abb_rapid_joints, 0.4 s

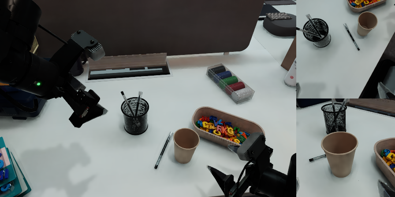R joints 16 35 7 10 -19 -7, 245 -174 118, 77 56 -30, 58 -81 -1, 87. L joints -20 87 106 -76 24 32, 306 120 303, 32 -54 -78, -85 -53 2, 87. Camera -23 48 607, 72 -10 -69, -13 -99 0
T_ROB_R: MoveAbsJ [15.8,35.3,6.8,10.2,-19.3,-7.5], vmax, fine, tool0;
T_ROB_R: g_MoveTo 86.7;
T_ROB_L: MoveAbsJ [-19.6,87.0,106.0,-75.9,23.6,31.9], vmax, fine, tool0;
T_ROB_L: g_MoveTo 86.6;

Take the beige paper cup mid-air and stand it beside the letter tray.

T_ROB_R: MoveAbsJ [15.4,34.9,7.2,9.4,-20.3,-8.1], vmax, fine, tool0;
T_ROB_R: g_MoveTo 87.5;
T_ROB_L: g_MoveTo 87.5;
